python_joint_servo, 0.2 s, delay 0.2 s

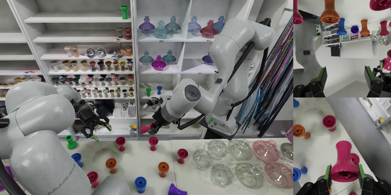R joints 53 -4 28 -132 -34 135 89, 157 52 455, 46 12 -88, 27 -96 1, 55. L joints 14 29 -37 -106 -14 72 -29, 315 248 435, -91 -7 -42, 7 -100 1, 80. Camera -206 473 1136, 53 -55 -65, -72 -69 0
right.servo_j([0.931, -0.064, 0.493, -2.305, -0.594, 2.350, 1.560])
right.gripper.move(0.055)
left.servo_j([0.242, 0.509, -0.654, -1.854, -0.251, 1.250, -0.511])
left.gripper.move(0.080)

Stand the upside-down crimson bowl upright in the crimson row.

right.servo_j([0.978, -0.173, 0.392, -2.444, -0.070, 2.351, 1.080])
right.gripper.move(0.015)
left.servo_j([0.312, 0.259, -0.656, -2.156, -0.102, 1.519, -0.282])
